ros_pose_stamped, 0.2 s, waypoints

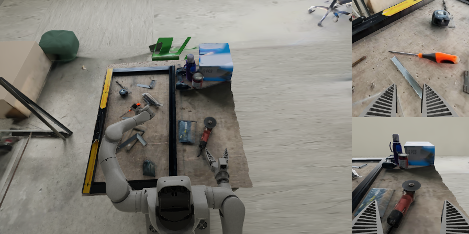R 337 -274 212, 93 -3 -37, -3 -100 0, 119. L 697 308 80, 40 43 -81, 73 -68 0, 48. Camera -116 -16 1417, 51 0 -86, -4 -100 -2
right_pose: {position: {x: 0.3366, y: -0.2738, z: 0.2116}, orientation: {x: 0.827, y: -0.013, z: 0.561, w: 0.011}}
right_gripper: {position: 0.1190}
left_pose: {position: {x: 0.6965, y: 0.3077, z: 0.0799}, orientation: {x: -0.871, y: -0.381, z: -0.285, w: 0.124}}
left_gripper: {position: 0.0477}

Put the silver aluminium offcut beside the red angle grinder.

left_pose: {position: {x: 0.7145, y: 0.3158, z: 0.0609}, orientation: {x: -0.869, y: -0.385, z: -0.284, w: 0.124}}
left_gripper: {position: 0.0530}
